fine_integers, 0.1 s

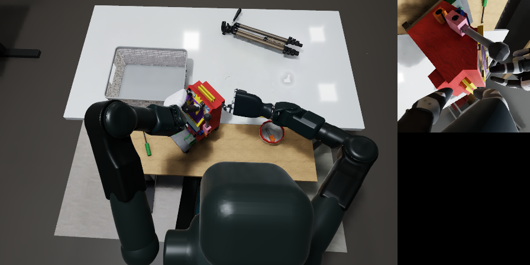R 495 -24 289, 34 69 -64, -27 73 63, 27, tips -29 57 214, -22 100 207, -28 67 143, -46 80 131, -69 90 130. L 522 90 274, 48 -55 -69, 75 66 0, 53, tips 4 54 219, -1 126 214, 16 73 152, 34 84 140, 58 94 142. Camera 22 49 1137, 39 3 -92, 3 -100 -1
49482,-2401,28864,-1682,25080,10112,2654,-2942,5716,21437,-2215,10042,20745,-2790,6674,14307,-4575,7988,13069,-6920,8980,13002,52214,9011,27425,9835,21563,-4203,5341,378,5395,21912,-74,12603,21432,1569,7302,15244,3415,8416,14041,5813,9427,14225

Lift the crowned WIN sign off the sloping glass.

49364,-847,29171,-1992,24585,9458,2359,-2924,5628,21449,-2206,10094,20760,-2790,6674,14307,-4575,7989,13069,-6920,8980,13002,52270,9067,27524,9880,21529,-4279,5059,376,5386,21912,-75,12607,21432,1569,7302,15243,3415,8416,14041,5813,9427,14225
